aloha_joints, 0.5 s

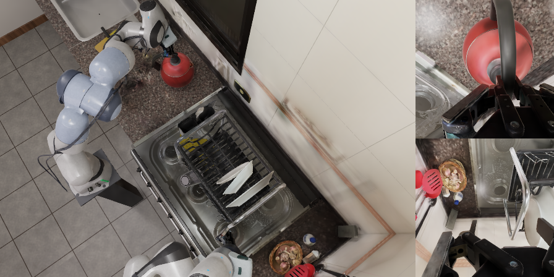R joints -2 -63 -8 -159 -5 126 -6, 351 -360 420, 49 -2 -87, 0 100 -2, 88. L joints -4 28 31 -99 -29 124 83, 632 538 200, 12 -11 -99, 68 73 0, 20. Camera 277 -265 1548, 17 24 -96, 81 -59 0
[-0.071, 0.486, 0.548, -1.721, -0.500, 2.158, 1.449, 0.23, -0.042, -1.096, -0.140, -2.767, -0.093, 2.196, -0.104, 1.00]

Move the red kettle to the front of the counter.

[-0.080, 0.482, 0.560, -1.703, -0.487, 2.135, 1.424, 0.00, -0.042, -1.096, -0.140, -2.767, -0.093, 2.196, -0.104, 1.00]
